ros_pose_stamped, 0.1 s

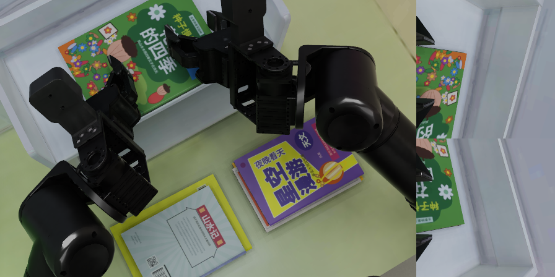R 537 -43 307, 79 26 -55, 12 -95 -27, 65. L 510 114 306, 84 0 -55, 17 -95 27, 65. Camera 207 45 1086, 20 -7 -98, -33 -94 0
right_pose: {position: {x: 0.5375, y: -0.0426, z: 0.3071}, orientation: {x: -0.881, y: 0.007, z: -0.449, w: 0.152}}
right_gripper: {position: 0.0651}
left_pose: {position: {x: 0.5103, y: 0.1145, z: 0.3058}, orientation: {x: 0.868, y: 0.143, z: 0.468, w: 0.080}}
left_gripper: {position: 0.0654}

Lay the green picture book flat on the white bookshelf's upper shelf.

right_pose: {position: {x: 0.5348, y: -0.0409, z: 0.3070}, orientation: {x: -0.879, y: -0.001, z: -0.447, w: 0.166}}
right_gripper: {position: 0.0624}
left_pose: {position: {x: 0.5074, y: 0.1168, z: 0.3056}, orientation: {x: 0.869, y: 0.141, z: 0.465, w: 0.093}}
left_gripper: {position: 0.0624}
